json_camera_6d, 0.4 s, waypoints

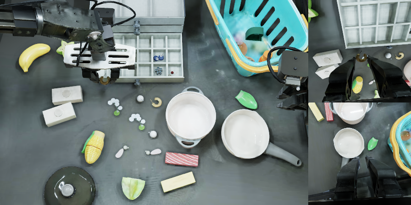R 265 -2 759, -46 25 85, 16 -92 36, 11. L -118 -54 867, -1 36 93, 100 2 0, 24. Camera 850, 1 -36 -93
{"right": {"position": [0.265, -0.002, 0.759], "rotation": [-0.874, -0.301, -0.382, 0.160, -0.920, 0.359], "gripper": 0.011}, "left": {"position": [-0.118, -0.054, 0.867], "rotation": [0.014, -0.934, 0.357, 1.000, 0.017, 0.004], "gripper": 0.024}}

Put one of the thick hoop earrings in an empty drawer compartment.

{"right": {"position": [0.265, -0.002, 0.759], "rotation": [-0.875, -0.303, -0.378, 0.162, -0.918, 0.362], "gripper": 0.011}, "left": {"position": [-0.098, -0.097, 0.888], "rotation": [-0.004, -0.935, 0.354, 1.000, 0.002, 0.015], "gripper": 0.000}}
